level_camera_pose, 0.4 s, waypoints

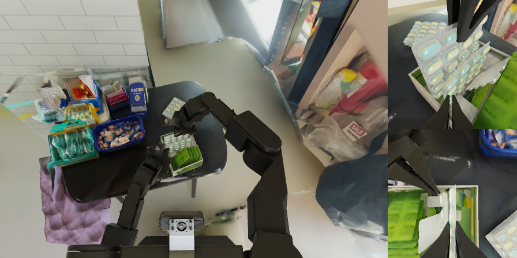R -52 1030 490, -42 89 -17, -34 2 94, 6. L -89 1085 441, 42 46 78, 88 0 -47, 3. Camera 1155, 2 89 45, 100 -2 0
R487757372458589483466502594006 L478771360542546578588500453003

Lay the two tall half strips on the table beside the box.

R491739376456590493463489592002 L478771360542548577588500453003
